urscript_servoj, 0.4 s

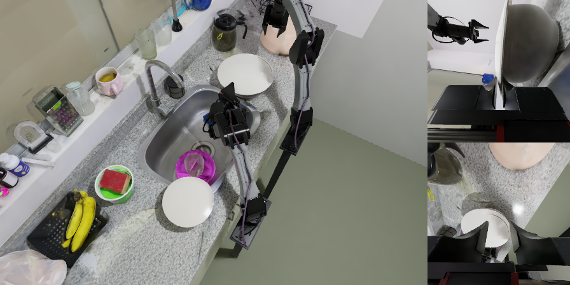R joints -42 119 136 -87 9 30, 308 -519 392, 16 -34 -93, -96 -29 -6, 53. L joints -41 146 78 86 58 76, 352 -239 269, -17 -97 17, 0 -17 -99, 10. Camera -17 549 1223, 26 -44 -86, -86 -52 0
servoj([-0.7357, 2.0816, 2.3786, -1.5127, 0.1516, 0.5282]) # right
rq_move(101) # right
servoj([-0.7123, 2.5467, 1.3653, 1.4994, 1.0085, 1.3208]) # left
rq_move(224) # left

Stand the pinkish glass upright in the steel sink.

servoj([-0.7609, 2.1233, 2.4230, -1.5333, 0.1704, 0.4263]) # right
rq_move(103) # right
servoj([-0.7151, 2.5033, 1.3512, 1.4515, 1.0095, 1.3128]) # left
rq_move(255) # left
